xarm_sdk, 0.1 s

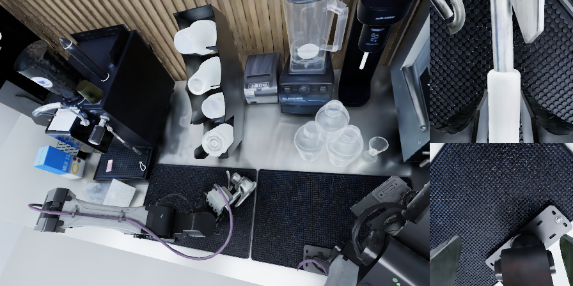R 94 -370 237, 44 -34 -83, -69 -71 -8, 87. L 91 50 59, 51 -37 -77, -65 -76 -7, 27. Camera 7 -201 810, 38 36 -85, 18 -93 -32
right.set_servo_cartesian([94.3, -370.0, 236.6, -174.5, -33.4, -47.2])
right.set_gripper_position(850)
left.set_servo_cartesian([91.3, 50.4, 59.4, -175.0, -39.1, -43.8])
left.set_gripper_position(263)

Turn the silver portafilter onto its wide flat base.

right.set_servo_cartesian([94.3, -370.2, 236.5, -174.4, -33.3, -47.3])
left.set_servo_cartesian([95.9, 46.1, 81.7, -163.0, -37.1, -71.1])
left.set_gripper_position(106)
